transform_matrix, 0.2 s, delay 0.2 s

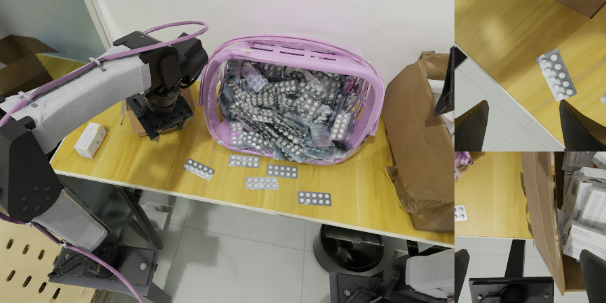R 276 -359 313, 47 -2 -88, -3 -100 1, 87. L 274 209 166, 30 31 -90, 69 -72 -2, 56. Camera -121 17 716, 54 7 -84, 12 -99 0
right matrix: 0.881 -0.031 0.473 0.276 -0.024 -1.000 -0.019 -0.359 0.473 0.005 -0.881 0.313; gripper: 0.087
left matrix: 0.658 0.693 0.295 0.274 0.619 -0.721 0.311 0.209 0.428 -0.022 -0.903 0.166; gripper: 0.056

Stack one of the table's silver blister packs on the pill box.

left matrix: 0.460 0.863 0.210 0.278 0.772 -0.506 0.385 0.168 0.438 -0.015 -0.899 0.120
